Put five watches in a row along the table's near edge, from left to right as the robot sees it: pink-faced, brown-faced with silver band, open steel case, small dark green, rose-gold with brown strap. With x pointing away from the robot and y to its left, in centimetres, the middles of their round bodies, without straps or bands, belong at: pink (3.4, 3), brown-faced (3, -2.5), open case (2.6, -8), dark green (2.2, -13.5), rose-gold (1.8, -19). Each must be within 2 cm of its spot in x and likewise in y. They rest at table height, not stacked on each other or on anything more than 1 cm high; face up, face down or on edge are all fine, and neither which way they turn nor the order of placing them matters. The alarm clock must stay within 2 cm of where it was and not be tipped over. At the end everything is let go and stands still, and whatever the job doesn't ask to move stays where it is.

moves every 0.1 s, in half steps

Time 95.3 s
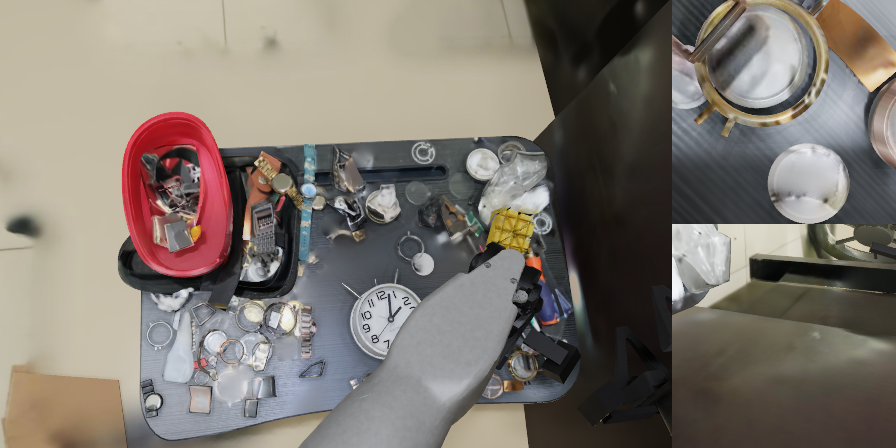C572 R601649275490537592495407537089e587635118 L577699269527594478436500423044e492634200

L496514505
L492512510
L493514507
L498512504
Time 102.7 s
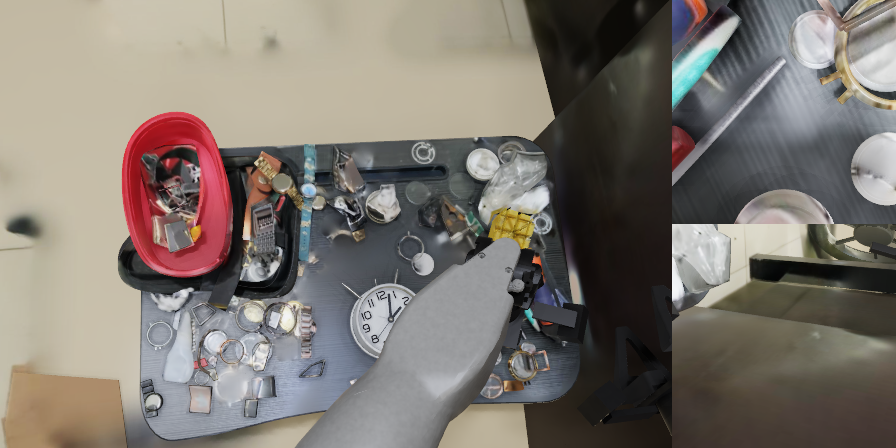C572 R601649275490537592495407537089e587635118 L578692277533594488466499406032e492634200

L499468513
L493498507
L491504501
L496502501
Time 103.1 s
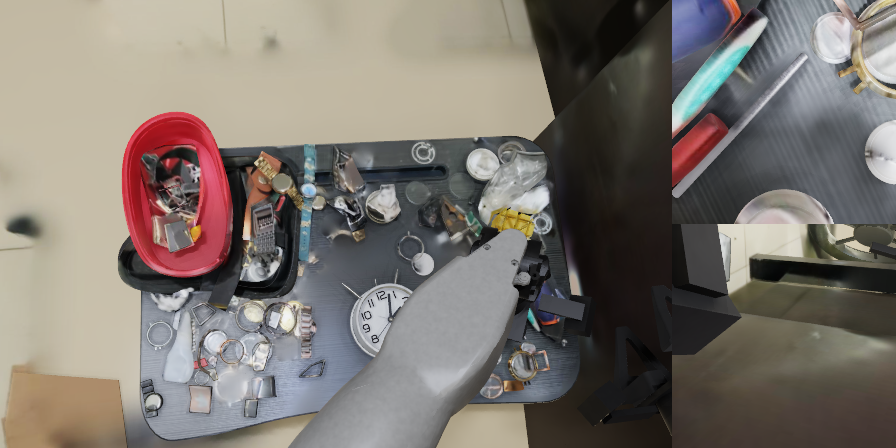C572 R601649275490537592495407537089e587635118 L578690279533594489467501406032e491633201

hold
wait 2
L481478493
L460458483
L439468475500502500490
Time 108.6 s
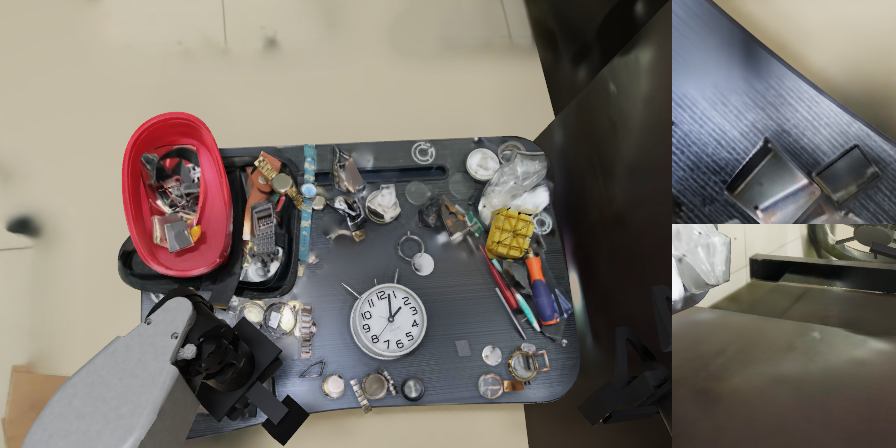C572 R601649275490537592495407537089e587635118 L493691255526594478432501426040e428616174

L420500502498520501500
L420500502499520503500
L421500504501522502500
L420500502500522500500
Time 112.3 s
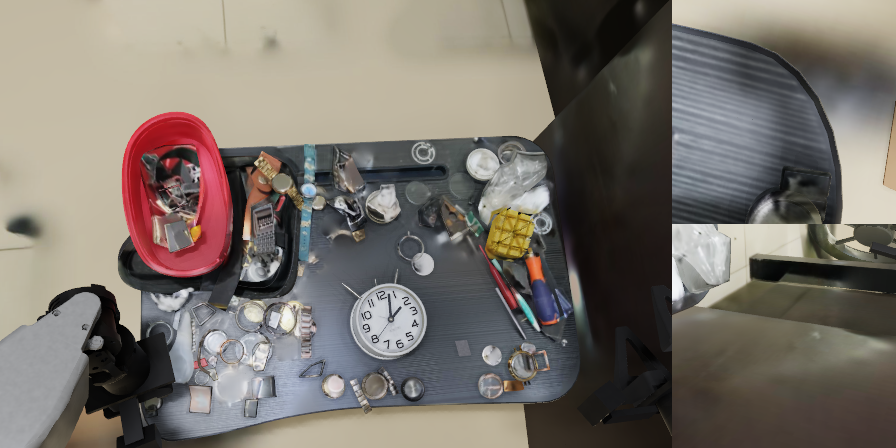C572 R601649275490537592495407537089e587635118 L460701252513594469407501464035e416602179

L500500500
hold
hold
L501502494
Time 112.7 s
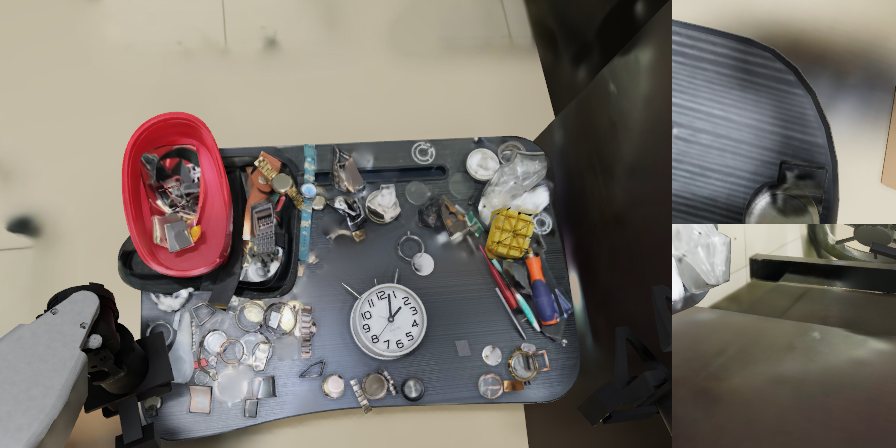C572 R601649275490537592495407537089e587635118 L460701252513594469407501464035e416602179

L502502496
L502504492
L502502489
L502502489
L505504490
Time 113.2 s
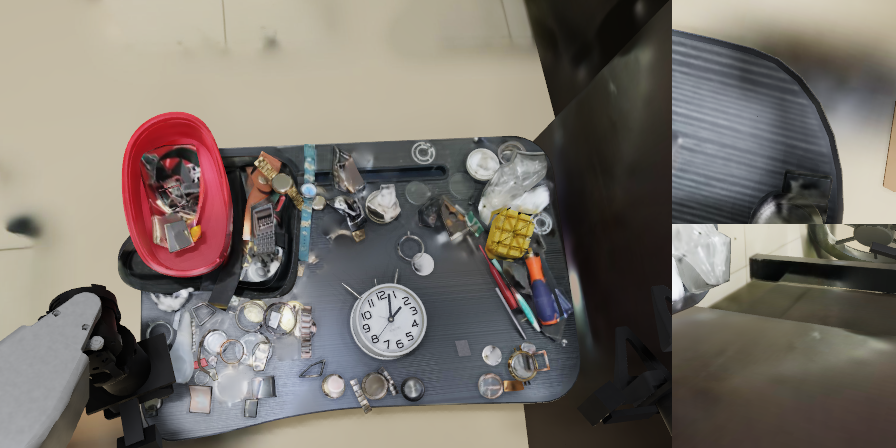C572 R601649275490537592495407537089e587635118 L460701251513594469406501465035e416601179

L501508490e493486507
L500508493e492484510
L496502505
L498504504
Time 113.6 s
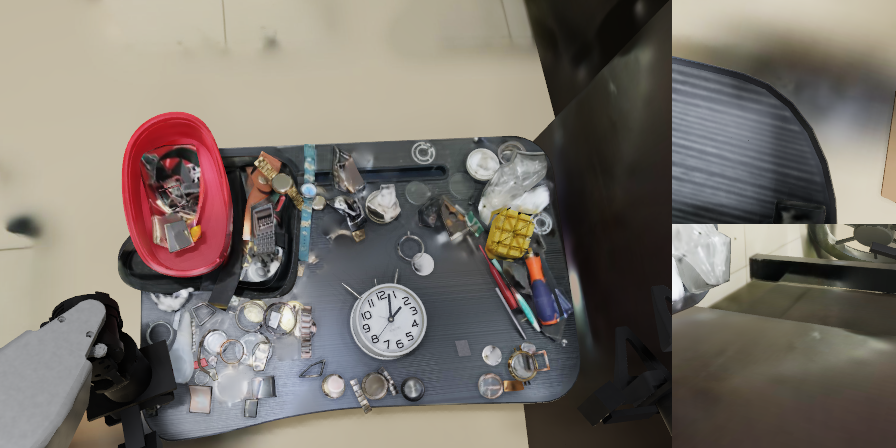C572 R601649275490537592495407537089e587635118 L460702249512594468406500465035e415600179

L499504503
hold
hold
L500500500
hold
hold
hold
L501498502
L502496503
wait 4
L500498500
L500496500
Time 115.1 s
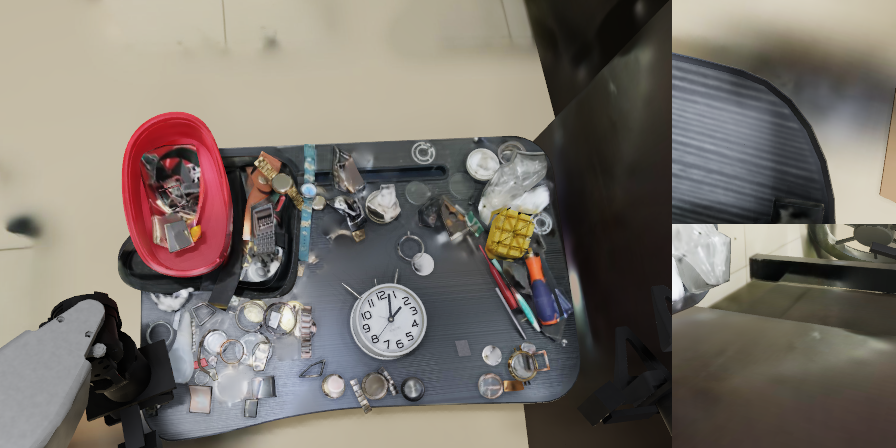C572 R601649275490537592495407537089e587635118 L460702250512594468406500465035e415600179

L500496500
hold
hold
hold
L500498500499500498465
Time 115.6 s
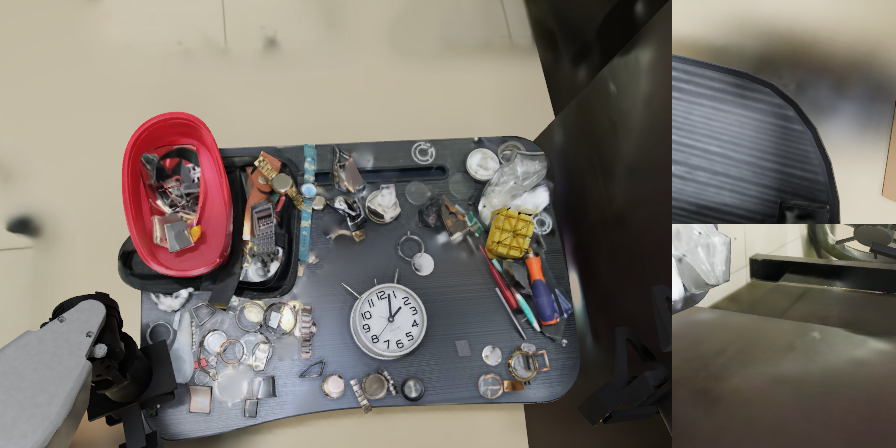C572 R601649275490537592495407537089e587635118 L461702249513594468406501465029e415600179

L500500500500500500465
L500500500500500500478
L499500498500502500478
L500500500500500500478
L498452501
L500404500
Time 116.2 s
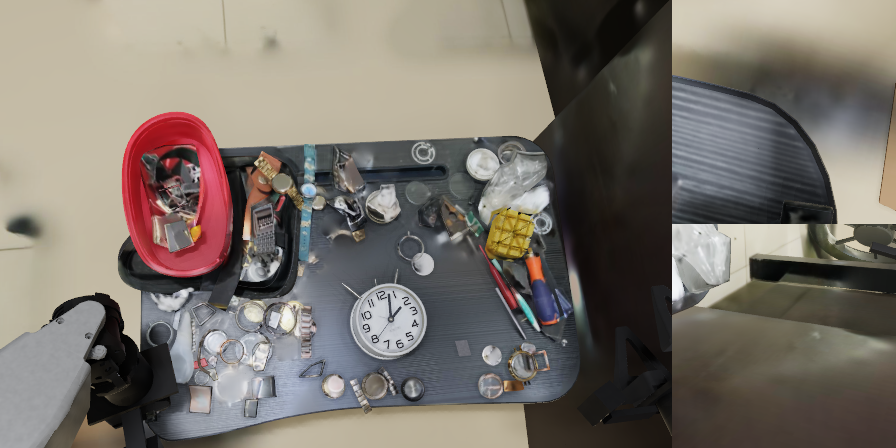C572 R601649275490537592495407537089e587635118 L462697248513593466406500465023e414598179

L495422508
L488466515
L491500504
L503508491
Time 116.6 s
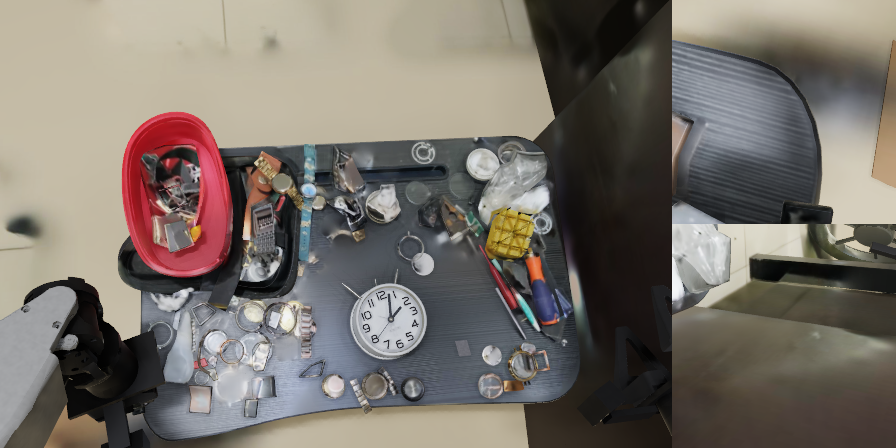C572 R601649275490537592495407537089e587635118 L460688251513594469407501464023e410593178

L503506493
hold
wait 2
L532500501500492500490
L562500503500482500490
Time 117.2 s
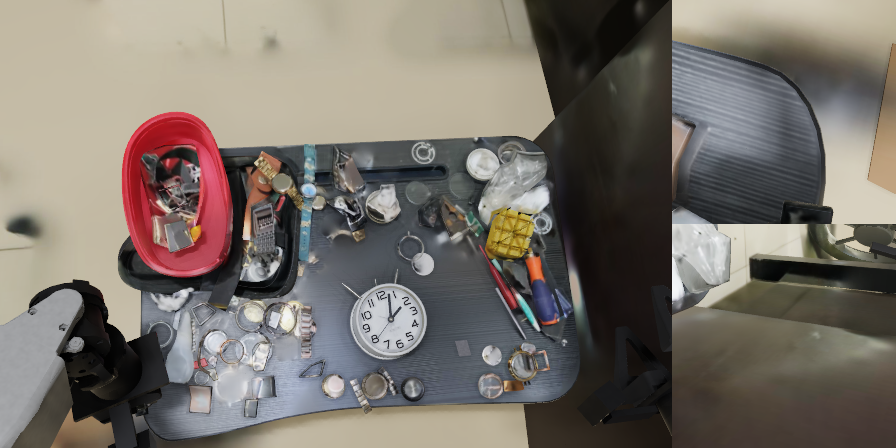C572 R601649275490537592495407537089e587635118 L462689250513594469408499460023e411594178

L560498501499486498490
L565498501499486498490
L567498504500480500490
L576498503499478498490
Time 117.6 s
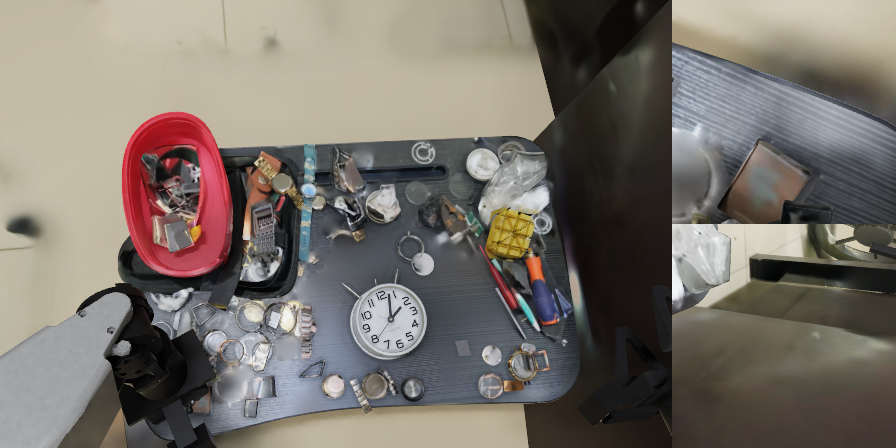C572 R601649275490537592495407537089e587635118 L475689251517594471414499448023e414598180

L552498502499488498490
L557496503501488497490
L563496505500480500490
L576496503499478498490
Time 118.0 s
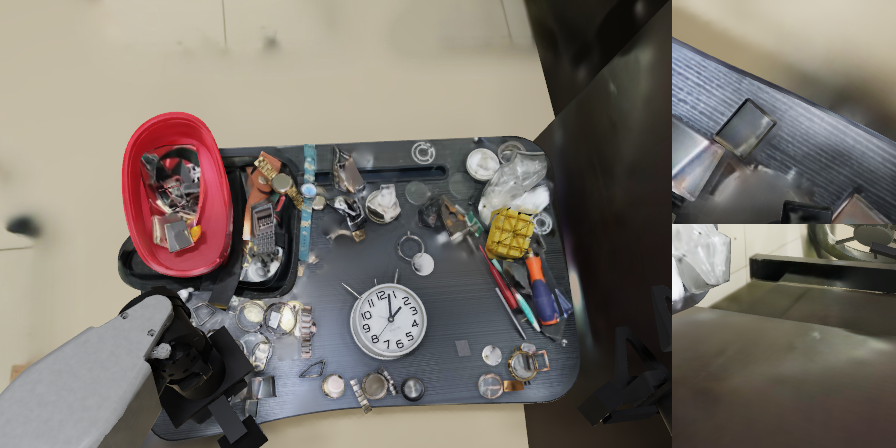C572 R601649275490537592495407537089e587635118 L486689252520594473422499438022e417601182

L558498501501486497490
L560496501501486497490
L565496505499480498490
L575496506499478498490
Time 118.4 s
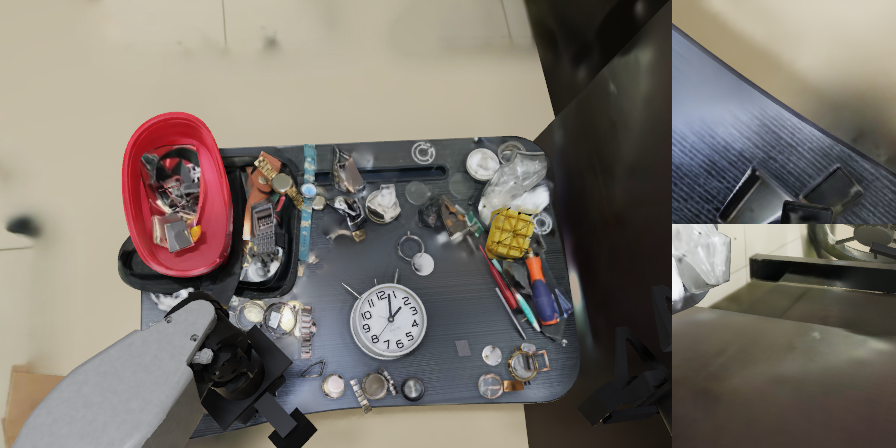C572 R601649275490537592495407537089e587635118 L498689252523594476430499428022e421606183

L559496502501486497490
L562496500501488497490
L565496505500480500490
L574496507500478500490
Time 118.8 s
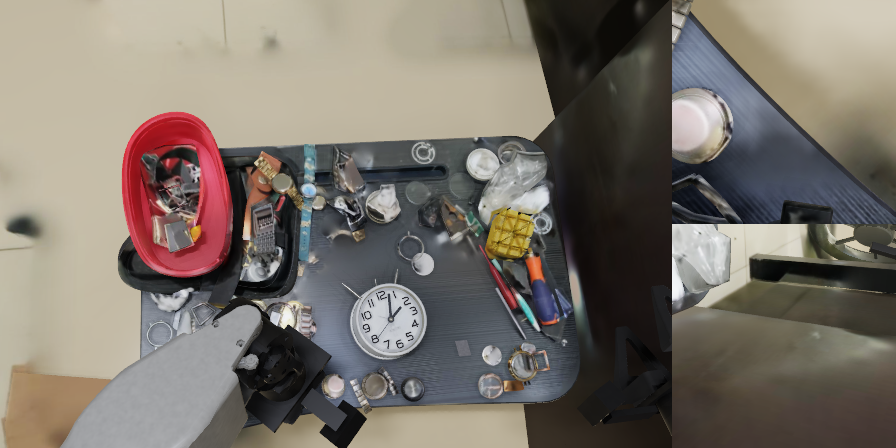C572 R601649275490537592495407537089e587635118 L510689253526594479440499420023e426610185

L559496502501486497490
L560496501501488497490e533530500
L565498505502480499490e538534499
L574500504499478498490
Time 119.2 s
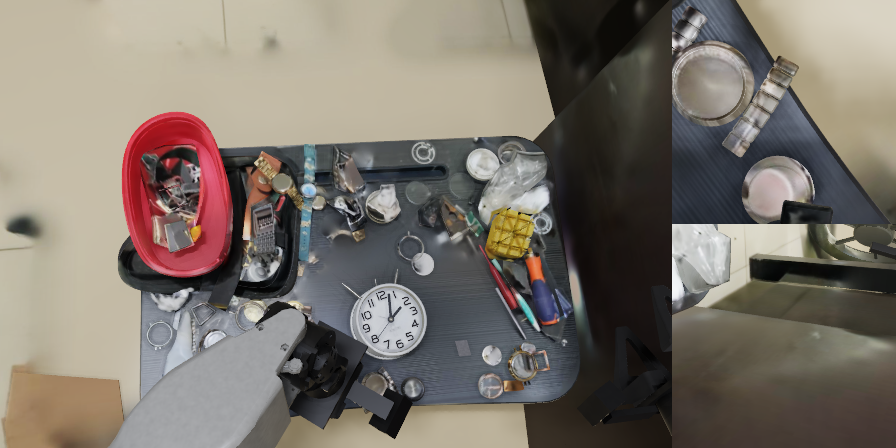C572 R601649275490537592495407537089e587635118 L522688254529594484451500413023e433616186

L558500498498488497490
L558498501501486497490
L563498505500480500490
L573498502500478500490
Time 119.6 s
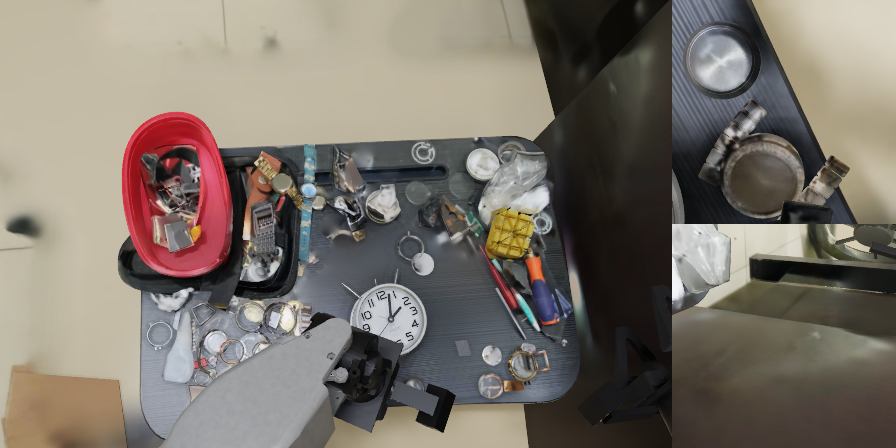C572 R601649275490537592495407537089e587635118 L534688254530594487463499407023e440621187

L562496503501486497490
L560496501501486497490
L562498507500480500490
L572498508500478500490
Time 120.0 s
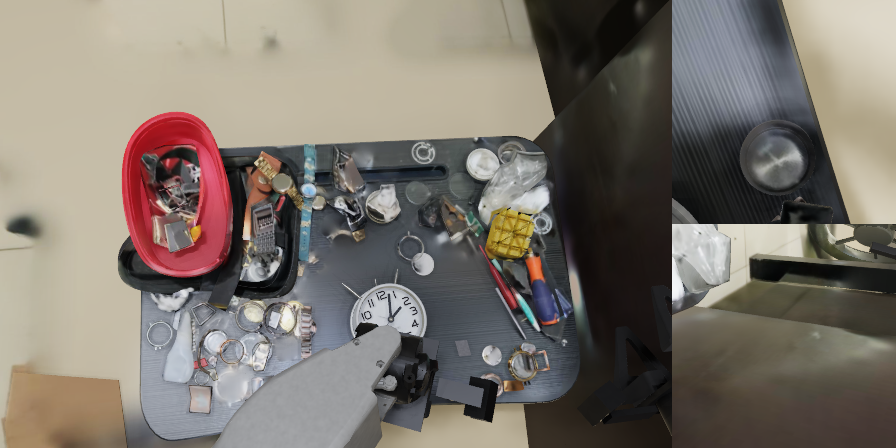C572 R601649275490537592495407537089e587635118 L546688255532594491475499403023e448626188

L560496504501486497490
L556510502501486497490e551530491
L554524506500480500490e558534483
L553532501498480501490
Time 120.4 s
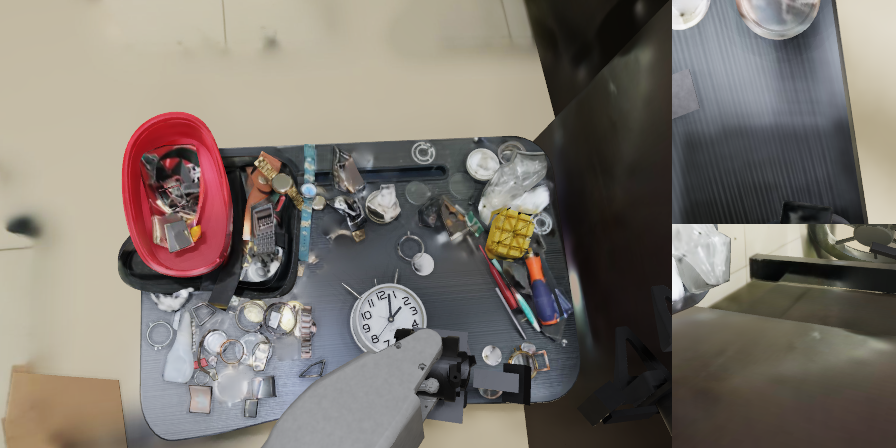C572 R601649275490537592495407537089e587635118 L557691257533594497488501401023e458631187

L554522491497488499490
L533522495499494498490
L511526502e526516481
L498530501e519514478
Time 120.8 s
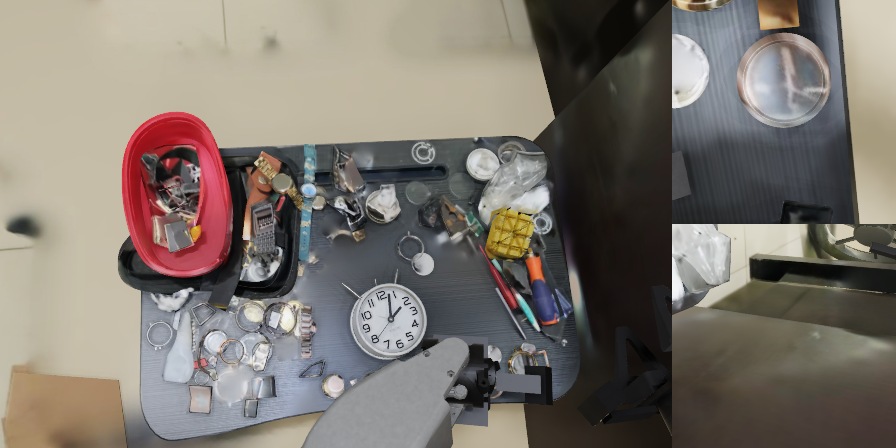C572 R601649275490537592495407537089e587635118 L563695257534594498492501400023e465635185

L498528497
L503520493499498498490
L503516498
L505516497
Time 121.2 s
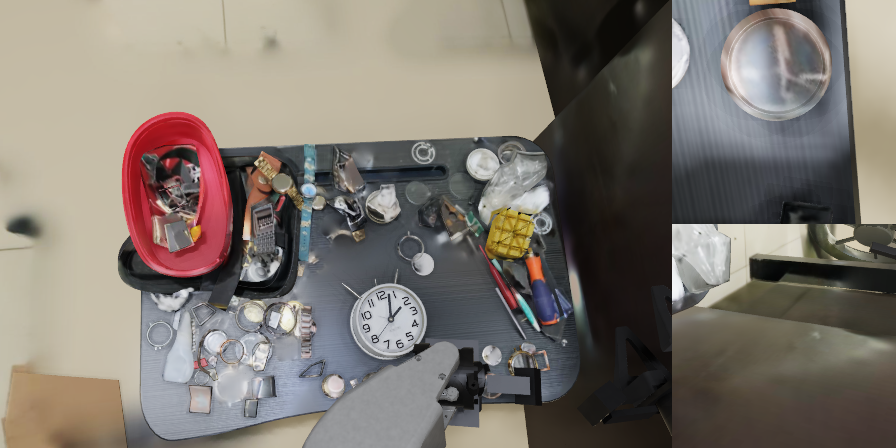C572 R601649275490537592495407537089e587635118 L563699256533594498493500400023e466636183

L504514499
L502512503
L501508502
Le509506492
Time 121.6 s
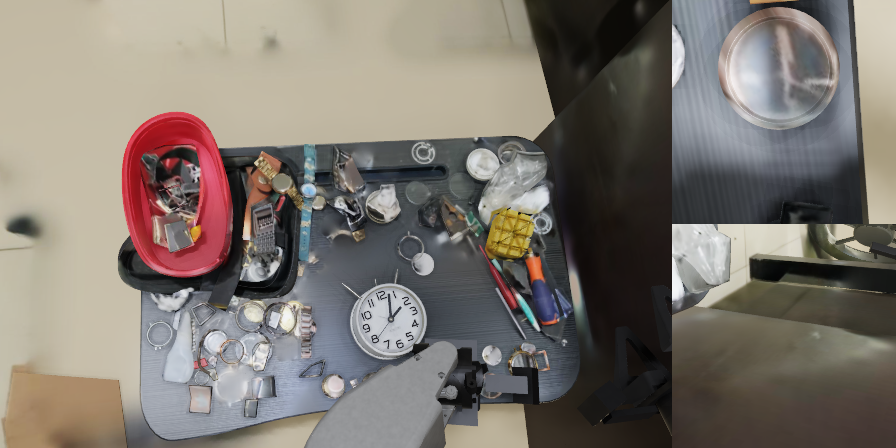C572 R601649275490537592495407537089e587635118 L563701256534594498493500400023e468637182

Le509506492
hold
hold
hold
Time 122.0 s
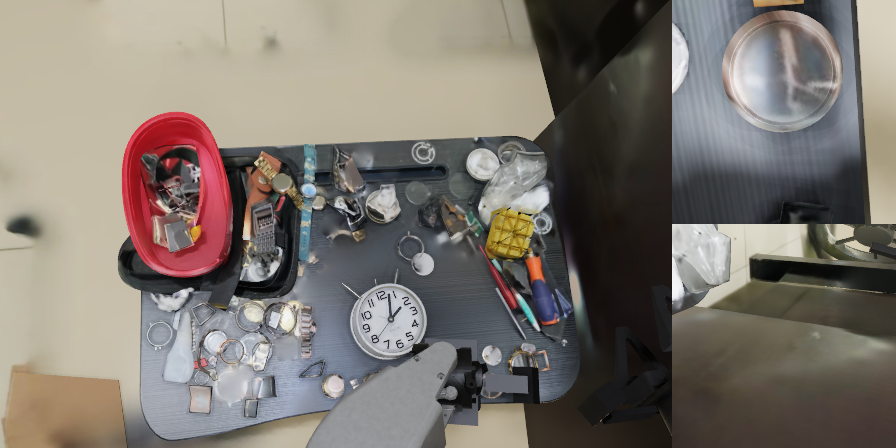C572 R601649275490537592495407537089e587635118 L563701256534594498493500400023e468637181

hold
L500500500500500500514
L500500500500500500510
L500500500500500500509
hold
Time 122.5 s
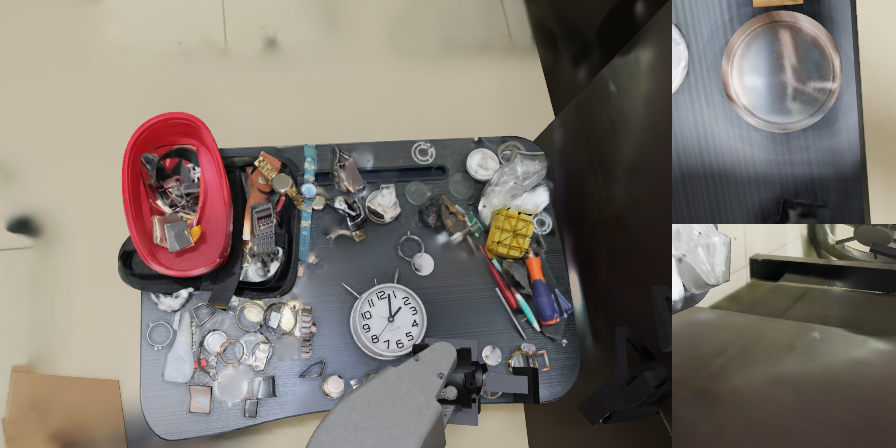C572 R601649275490537592495407537089e587635118 L563701256534594498493500400031e468637181

hold
hold
L500468500
L500438500
L491408504501500494500
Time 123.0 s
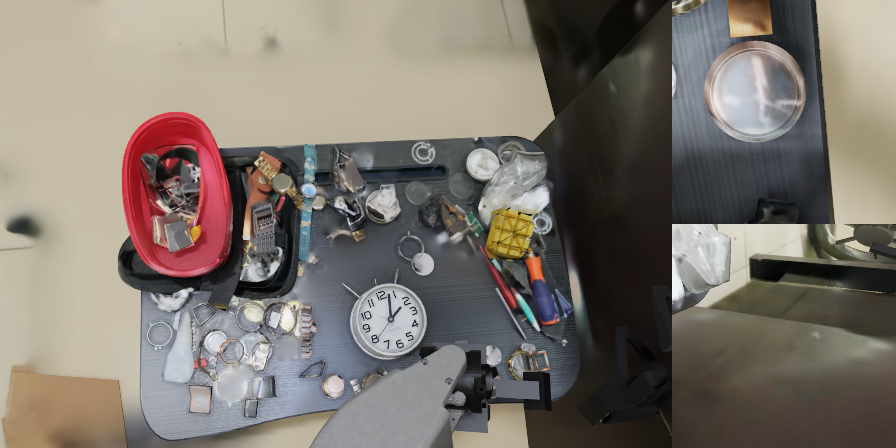C572 R601649275490537592495407537089e587635118 L565694254535593496492499400031e466637181

L473396513502500489500
L445400514501498487500e451488480
L427412509501498487500e446488468
L423424500500498486500
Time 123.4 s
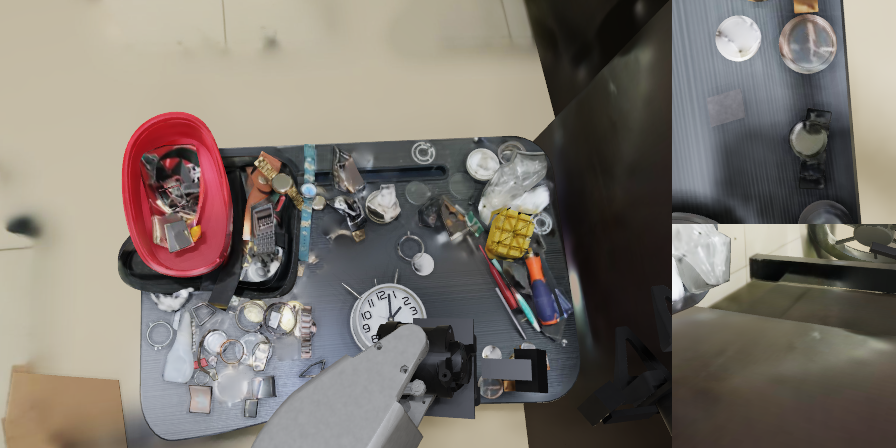C572 R601649275490537592495407537089e587635118 L554673259545589498494501400031e457634180

L424434485496500486500
L419432493498500487500
L416428502501500487500
L416428500500500488500
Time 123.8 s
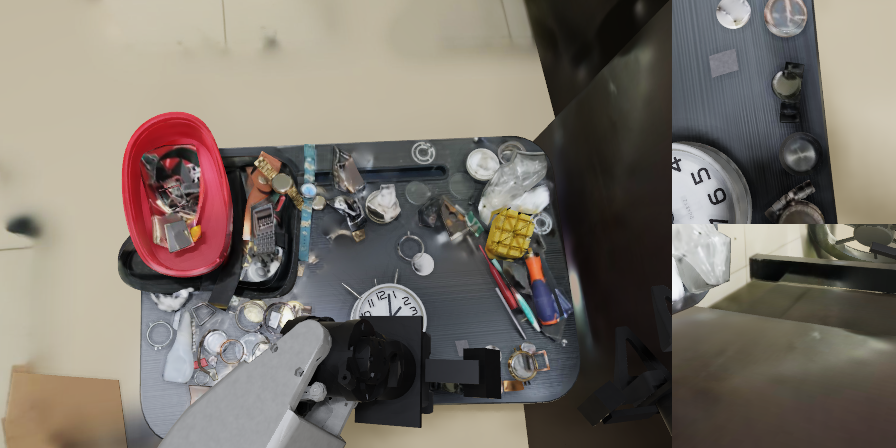C572 R601649275490537592495407537089e587635118 L539658258554584497493500400031e445629174

L418428499498500487500
L420430497498500487500e450474471
L418430499498500487500
L422430498498500487500
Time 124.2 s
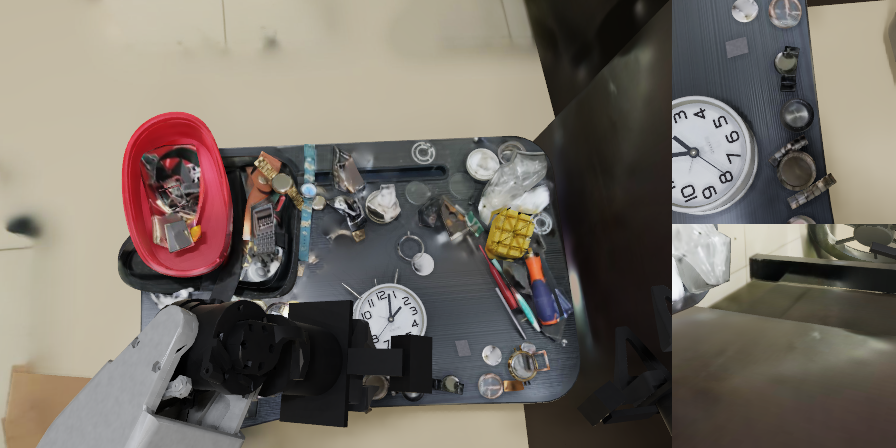C572 R601649275490537592495407537089e587635118 L523642258563577496493500400031e435624170

L422430498498500487500
L453462497500500493500
L483492496e478482495
L505506492e488490500
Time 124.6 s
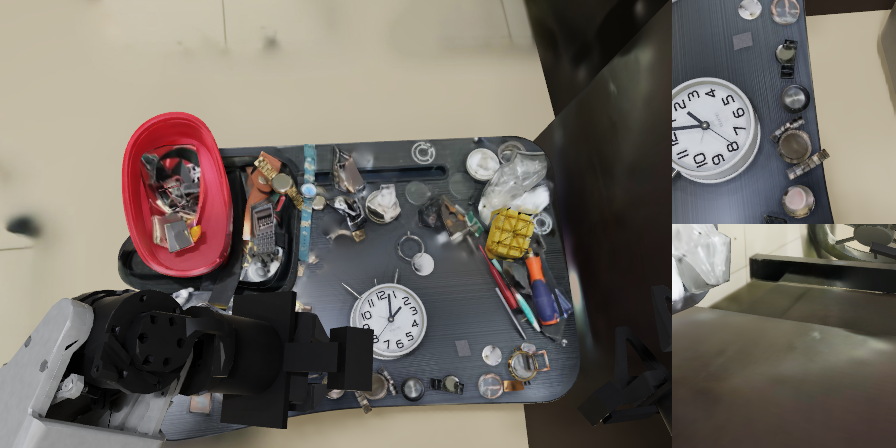C572 R601649275490537592495407537089e587635118 L514635258567574495493499400031e429619167

L504500495
L499496503
L498496504
hold
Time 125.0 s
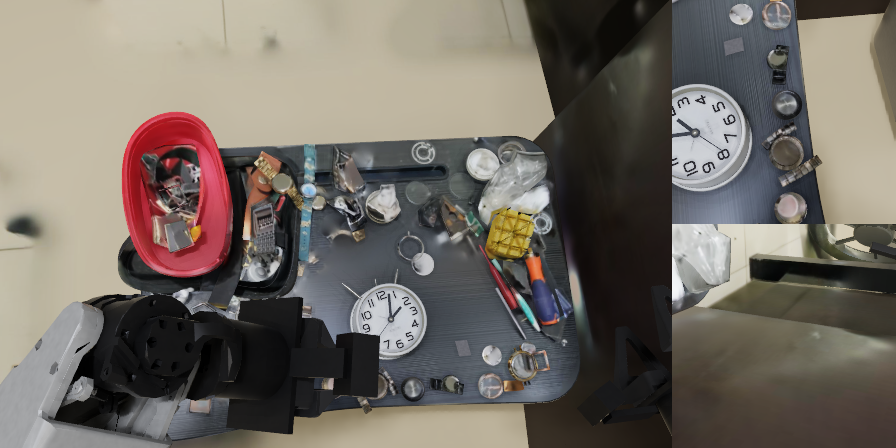C572 R601649275490537592495407537089e587635118 L515635257567574495493499400031e429619167

hold
hold
hold
hold
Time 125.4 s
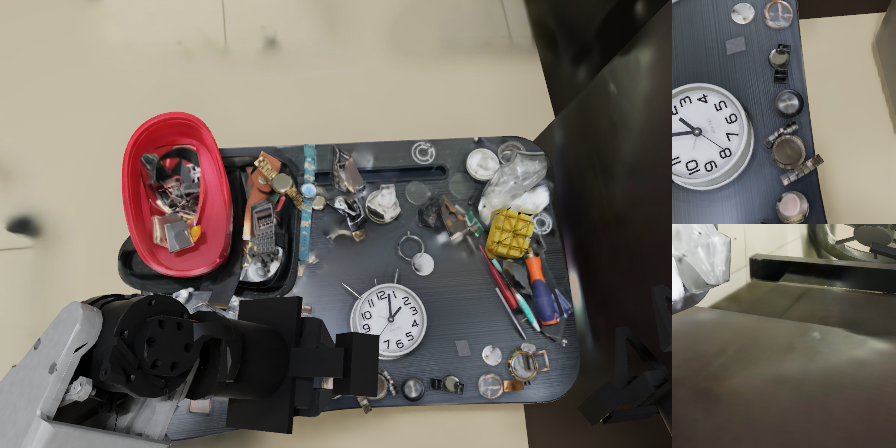C572 R601649275490537592495407537089e587635118 L515635258567574495493500400031e429619167

hold
hold
hold
hold
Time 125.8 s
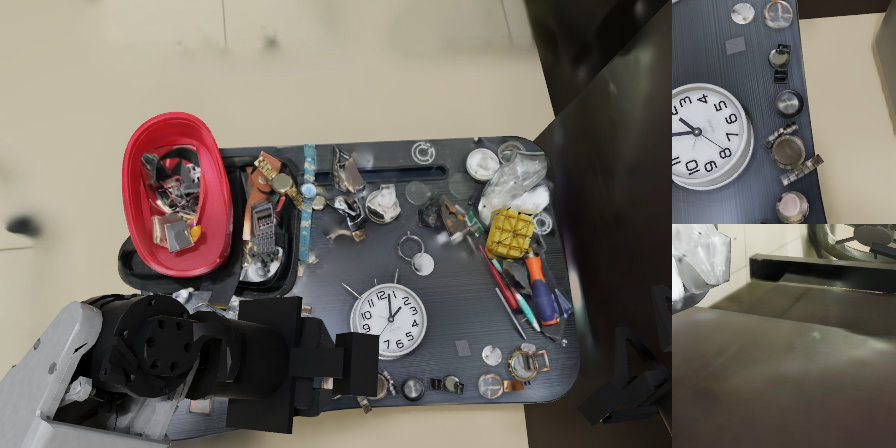C572 R601649275490537592495407537089e587635118 L515635258567574495493500400031e429619167

hold
hold
hold
hold
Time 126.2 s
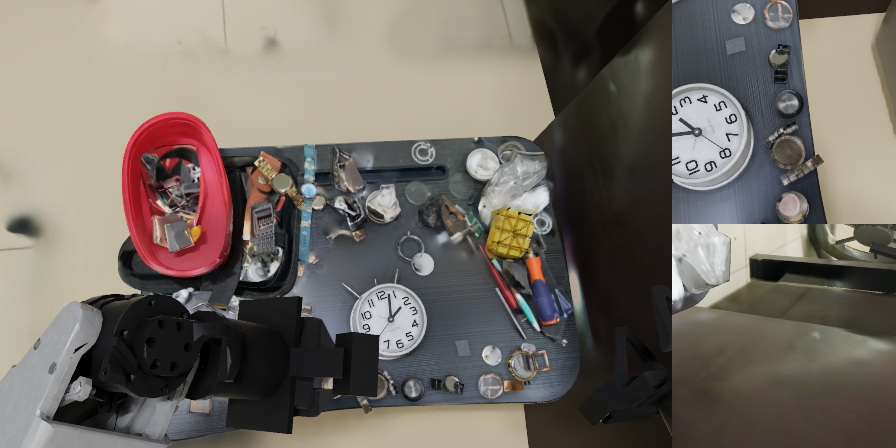C572 R601649275490537592495407537089e587635118 L515635258567574495493500400031e429619167

done
